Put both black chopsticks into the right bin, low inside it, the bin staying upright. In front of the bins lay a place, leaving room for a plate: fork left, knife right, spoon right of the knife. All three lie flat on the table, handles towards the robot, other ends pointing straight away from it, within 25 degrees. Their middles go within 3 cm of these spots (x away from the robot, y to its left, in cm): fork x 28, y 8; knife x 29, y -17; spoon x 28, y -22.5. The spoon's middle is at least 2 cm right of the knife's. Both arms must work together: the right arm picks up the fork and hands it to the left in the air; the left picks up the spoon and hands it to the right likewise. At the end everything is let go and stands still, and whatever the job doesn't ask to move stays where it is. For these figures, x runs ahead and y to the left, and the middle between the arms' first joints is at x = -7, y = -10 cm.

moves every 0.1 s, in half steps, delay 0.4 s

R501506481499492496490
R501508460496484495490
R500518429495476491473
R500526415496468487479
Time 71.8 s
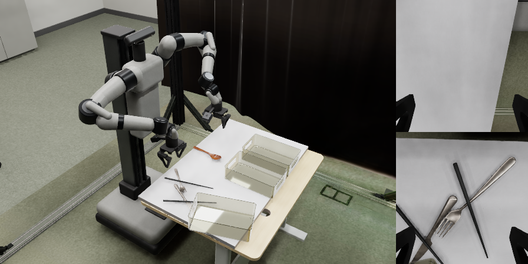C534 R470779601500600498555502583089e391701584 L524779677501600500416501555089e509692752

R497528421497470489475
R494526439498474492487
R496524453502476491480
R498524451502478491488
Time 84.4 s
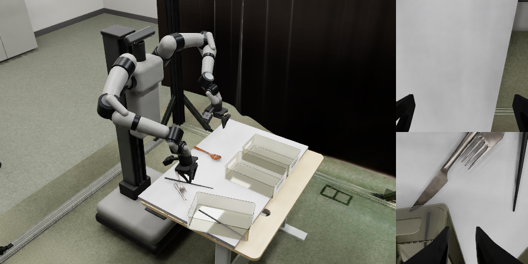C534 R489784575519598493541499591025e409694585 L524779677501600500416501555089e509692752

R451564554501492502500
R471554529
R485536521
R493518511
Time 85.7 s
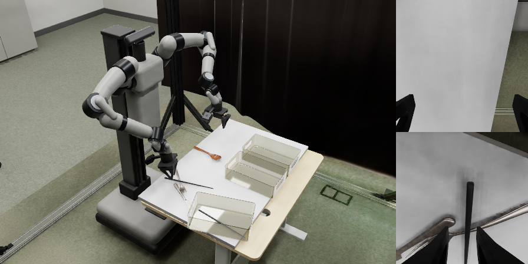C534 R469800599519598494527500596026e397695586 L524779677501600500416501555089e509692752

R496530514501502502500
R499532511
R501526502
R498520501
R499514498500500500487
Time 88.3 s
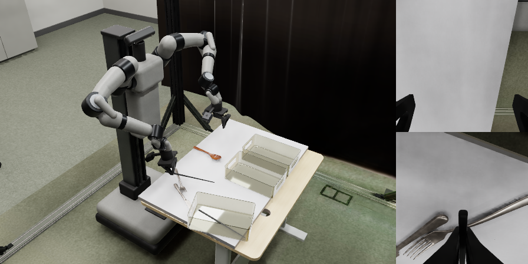C534 R469798602519598494528500596006e396694587 L524779677501600500416501555089e509692752

R500456500
R506414492498502501495
R511382482498506499495
R541398442497512497495
R558436408495516497495
R570478385496520499495
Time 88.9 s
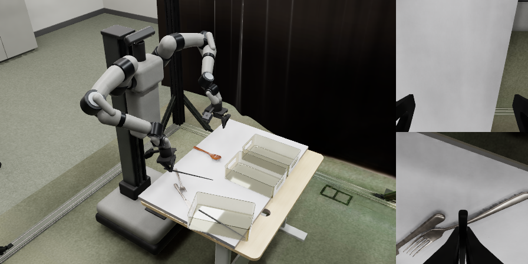C534 R467793604517598496528499596006e395691588 L524779677501600500416501555089e509692752

R572496399500518500495
R578502397502518499495
R577506400502518499495
R574506407502516499495
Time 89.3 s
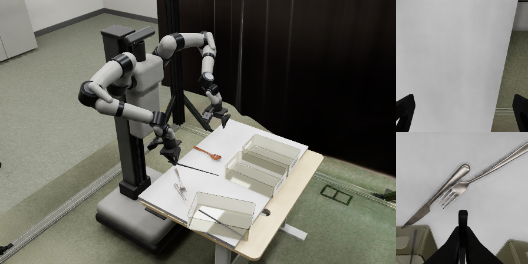C534 R475776590518598492537501593006e395684589 L524779677501600500416501555089e509692752

R573506416504514499495
R569506423504514499495
R562508429502514499495e583552505
R554522444502510499495e580552510
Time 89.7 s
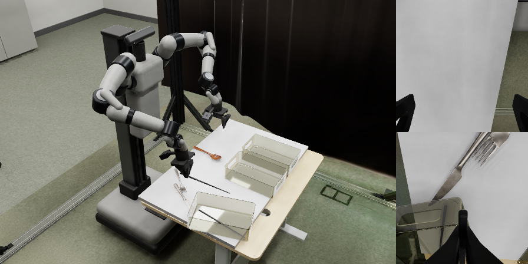C534 R489775567516598489550502587006e408690585 L524779677501600500416501555089e509692752

R547538455502508499495
R530564476
R523580493
R514588504
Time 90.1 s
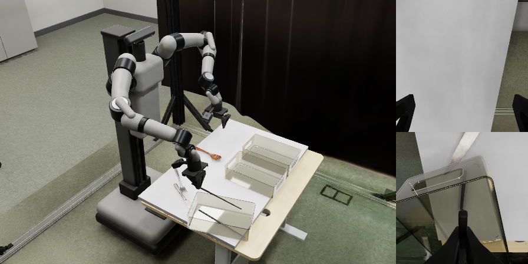C534 R501774549516598487559501581006e424699585 L524779677501600500416501555089e509692752

R505594509
R505582511
R505570509
R506546507
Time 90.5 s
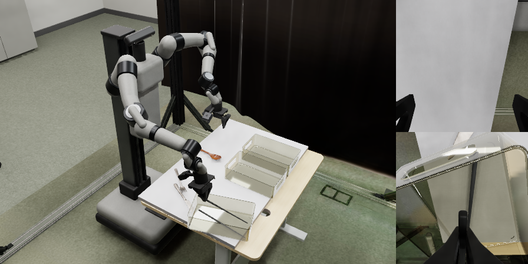C534 R506785542515598486561502579006e437708588 L524779677501600500416501555089e509692752

R508530506
R508514506501500498516e520498511
R505506503501502498516
R503502503502500499514
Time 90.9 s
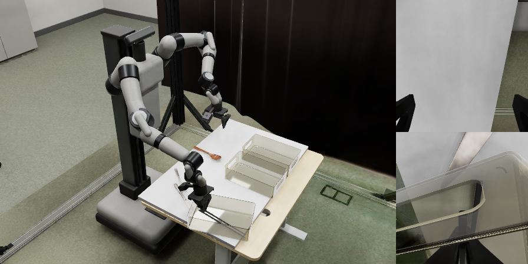C534 R505800543513598488561502580006e442716591 L524779677501600500416501555089e509692752

R504502501
R503504503
R504504505
hold
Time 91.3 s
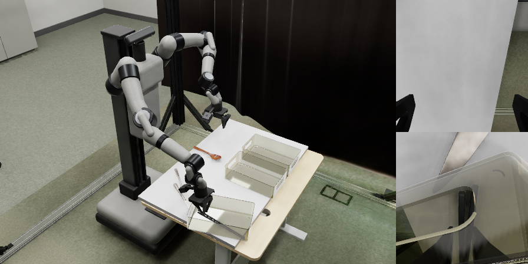C534 R506802543514598488561501579019e444716593 L524779677501600500416501555089e509692752

hold
hold
hold
hold
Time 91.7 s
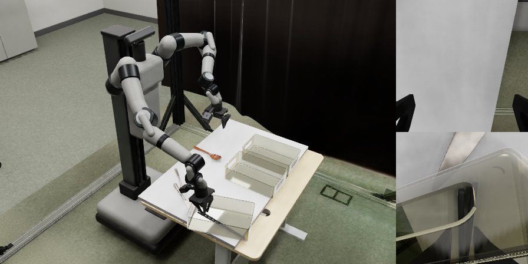C534 R506802543514598488561501579020e445716593 L524779677501600500416501555089e509692752

hold
hold
R499484498
R499470498
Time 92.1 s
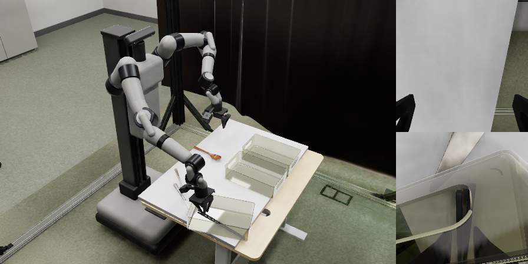C534 R506803544514598488561501580020e445716593 L524779677501600500416501555089e509692752

R499442498 L491500492502512499500
R497410489 L485500484503522497500
R493402492496502501500 L469500465507546494486e508480464
R489410497499506502500 L459500452508562491486e513474452
R479438519503512510500 L458494442507570488482
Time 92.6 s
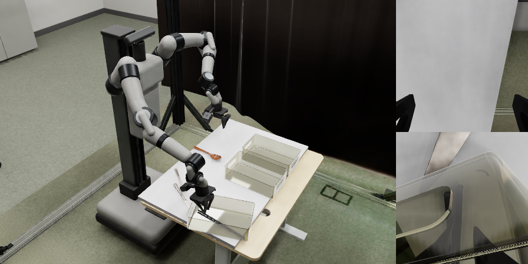C534 R507801546515598491561498579020e444714593 L524779677502600500417501556089e510692751

R470458534506514513500 L462490436504570486491
R468480547508516512500 L457498446507568488484
R468494545507518510500 L455500447505566488490
R460504549510520512500 L456498444502568487484
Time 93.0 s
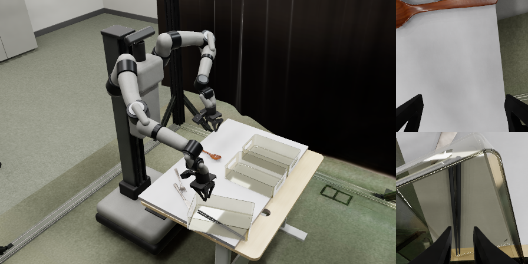C534 R507783547514598490564498577020e438704589 L517781671506600504439500580072e511689746

R461508558510522512500 L455500447502568485490e508478441
R454510570513526515505 L454500449500568485487e505476440
R449510582517528516505 L456496442497570484493
R439514597522534517505 L457496440494568485500
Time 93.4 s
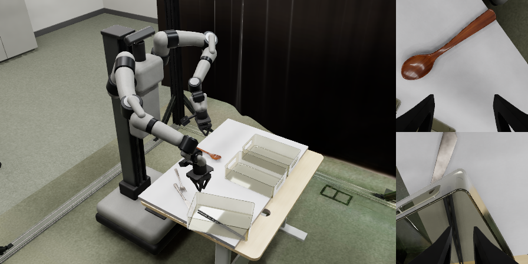C534 R501781557505600497572499569020e432697588 L508780660516599501483501599051e514687737

R434518607525538515500 L452502445494568487500
R431524612527538515500 L457504454495560489500
R431528610527538515500 L465500458495552491500
R447546587522528510500e459518496 L477500471496534493500
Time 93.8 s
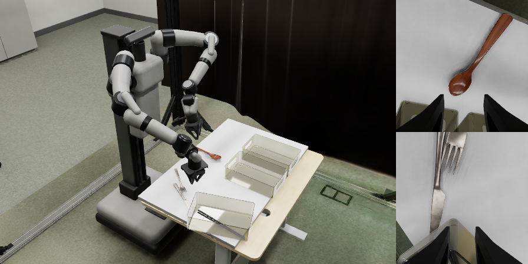C534 R493784574496600508584499554024e424693587 L499780650524597492531500595036e515684726

R463560563516518504500e477534492 L486500481496522495500
R475558535507510502500 L494502493499510498500
R482542522
R493518511
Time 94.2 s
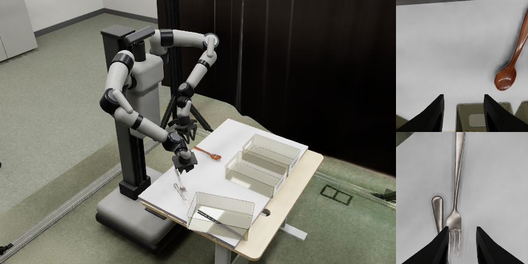C534 R481790596491596528595500531025e415691587 L491781641525595479564500577036e515683719

R495506506
R497502503
hold
R497500503
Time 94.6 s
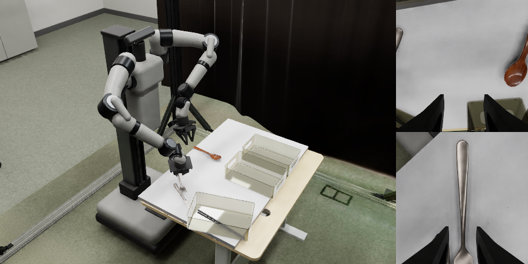C534 R477799601492594533597500524025e412695586 L490781640525594477569500573036e515683717

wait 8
R501514504
R502526506
R503532503
R501536502
R501528498
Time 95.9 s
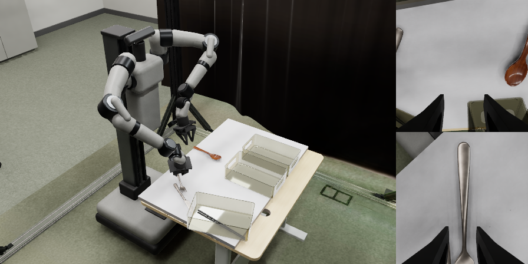C534 R477800602492594533597500524025e412696586 L490781640525594477569500572036e515683717

R501520498
R501514498500502500488
R503510495500502500488
R502506493500500500479
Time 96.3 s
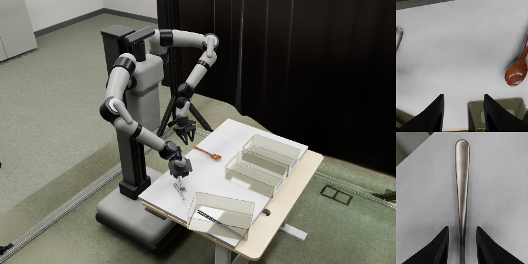C534 R477805603492594533597500525025e414699586 L490781640525594477569500572036e515683717

R501504496500500500487
R501502496500500500494
R501502496500500500494
R501502496500500500494
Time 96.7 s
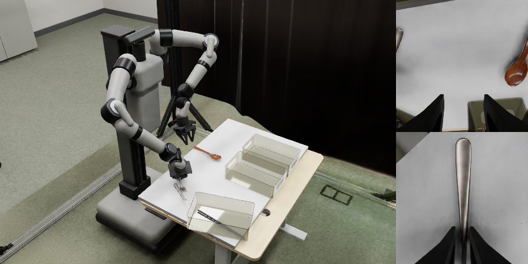C534 R476807604492594533597500524010e415701586 L490781640525594477569500572036e515683717

R499502496
hold
hold
hold
R500478500 L498502501494500495500
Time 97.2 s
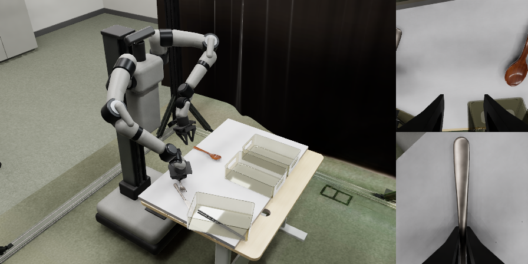C534 R477807603492594533597500524007e415701586 L490781640525594477569500572036e515683717

R500454500 L496502501491500490500
R526412511500476500494 L494500502491502490500
R552380514498452499494 L493496498492502494500
R594408543499436496494 L500496500494500495500
R620450575501432496494
R603488601502446499494
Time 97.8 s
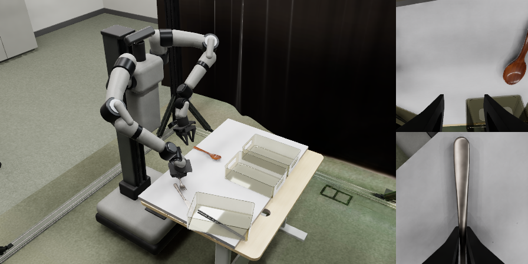C534 R476803604490594533596501527007e416699586 L490782640528592473569500572036e515683717

R577500613503460503494e590552529
R553500578502480501494e556538521
R538496549502494499494
R514496519 Le498492492
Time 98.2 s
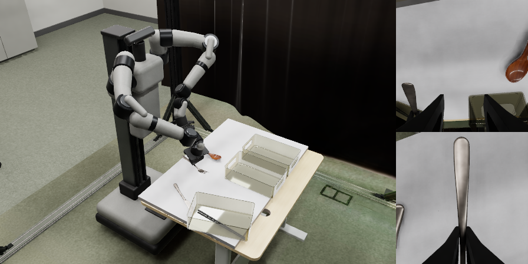C534 R495788611481595525579500562007e428698588 L489782640530591471570500571036e515683717

R505496503 Le498492492
R499496498
R499496498 L496502499
R499496498
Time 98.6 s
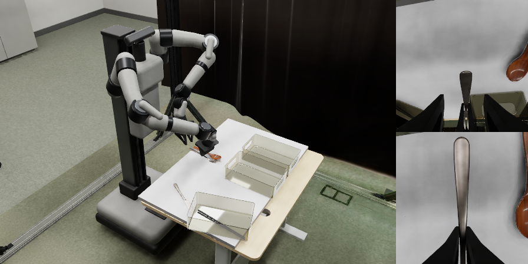C534 R504789626476594525570499572007e440705592 L490781640530590470570500572036e515683717

R501496498
R500496500
hold
hold
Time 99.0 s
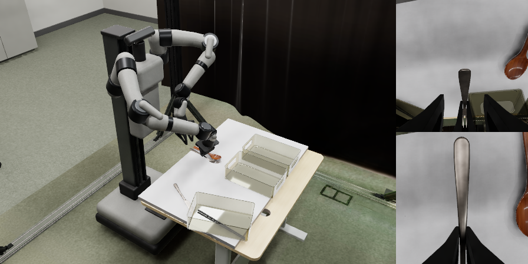C534 R504789626476594525570499571007e440705592 L490781640531590470570500572036e514682717

hold
hold
hold
L505510496
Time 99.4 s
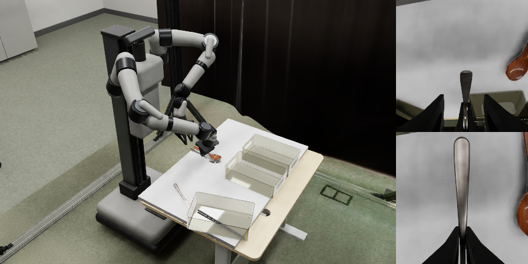C534 R504789625476594524570500571007e440705592 L489781640530590470570500571036e515682716

L509520495
L513532494
L512538492
L512536490
L507530489
L502522493
L502514493
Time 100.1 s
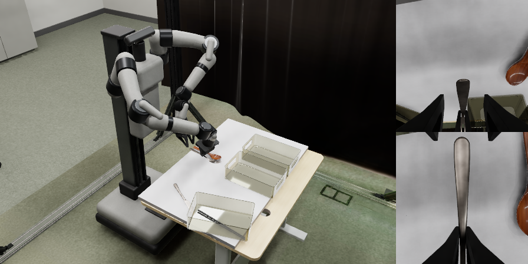C534 R504788625476594524570500571007e440705592 L492785639530591471569500572036e515684715

L501506496500500500464
L499502498500500500464
L499500498500500500479
L499500498500500500488
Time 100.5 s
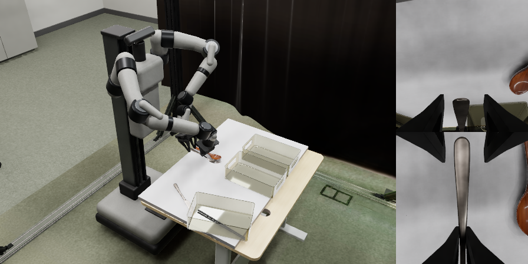C534 R504788625476594524570500571007e440705592 L493791638530591471569500572036e516688712

L499500498500500500488
L500500500500500500488
hold
hold
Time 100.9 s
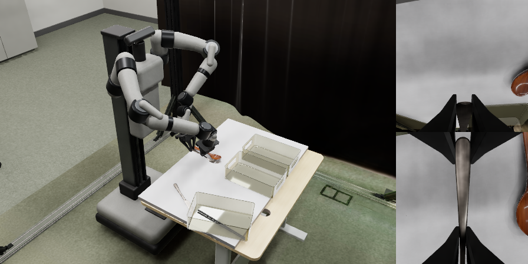C534 R504788625476594524570500571007e440705592 L493791638530591471569500572013e516689712

hold
hold
R500500500500498500522
R500500500500498500522
R500502500500500500518
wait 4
R504480493
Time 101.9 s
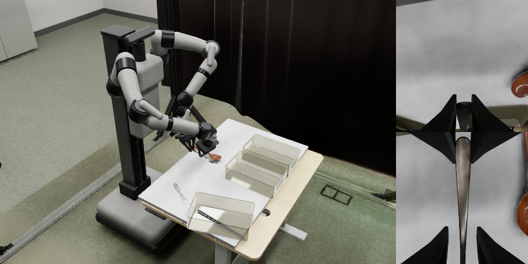C534 R504789626476594524570500571026e440705592 L493791638530591471569500572013e516689712

R509458487
R497448447497504497500 L512500519500498500490
R485450408494508493500 L522500539502494501490
R457486377486518489500 L545500581503490503490
R445516379483526484500 L560502609504486505490
R439528378480528483500 L573500626506482505490
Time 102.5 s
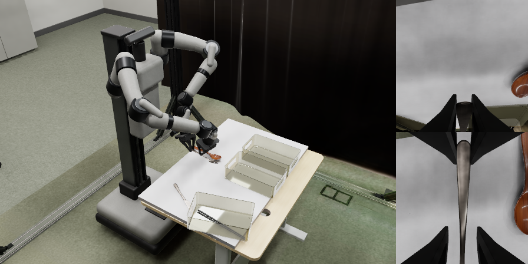C534 R505784624475594524569500572026e439702592 L493791638530591471569500572013e516689713

R435532380479528485500 L576496621504482505490
R438536383477530486500 L570506615502484506490e462480603
R439542387477530486500 L568522615503484503490e463498594
R451556414485520490500 L546556584503488503490
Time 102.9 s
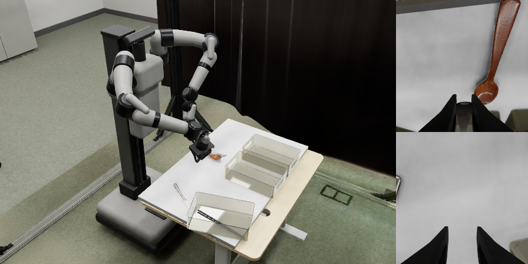C534 R498781602487598516577499564026e427695588 L502792654529592475565500576013e514683725

R463566440492512494500 L523578548501494502490
R480558468498506499500 L496568514
R492542486 L484548503e515546500
R502520499 L492524494e507532510
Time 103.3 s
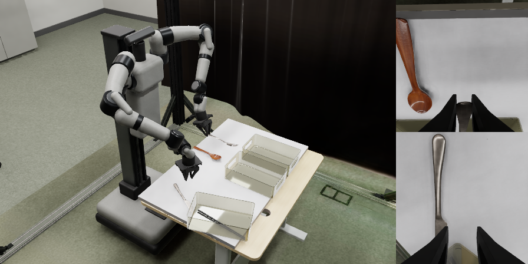C534 R487789579499600502588500548026e414693586 L515795676530593480557499582013e508680742

R505508503 L498516501
R504502499 L499510511502498501517
L500504506502500501517
L503500503500500500515
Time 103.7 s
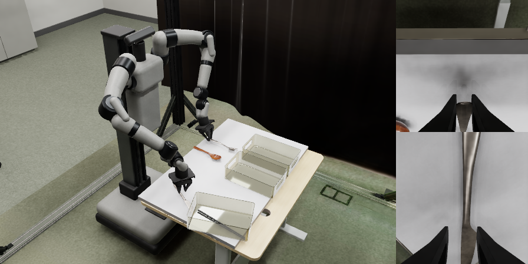C534 R481799573499600500589501545026e413697585 L517806679529594480557500582013e510687742

R503500497 Le498506509
hold
L499502504
L495504504
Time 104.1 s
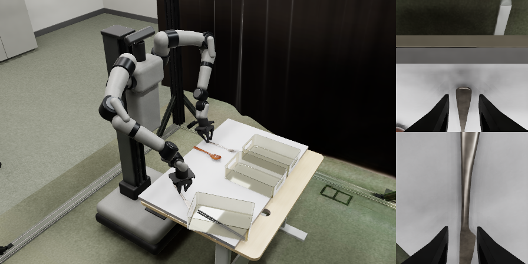C534 R481800573499600500589501545026e413697585 L516807680528594480557500582027e511689743

L494502502
L496502501
hold
hold
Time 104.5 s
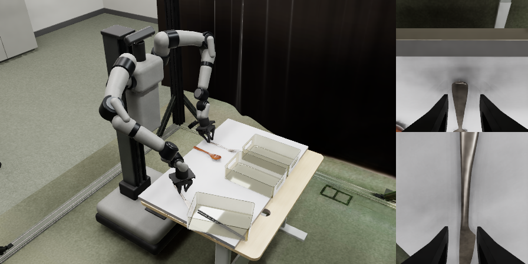C534 R481800573499600500589501545026e413697585 L517807680529594480557500582028e510690744

hold
hold
hold
hold
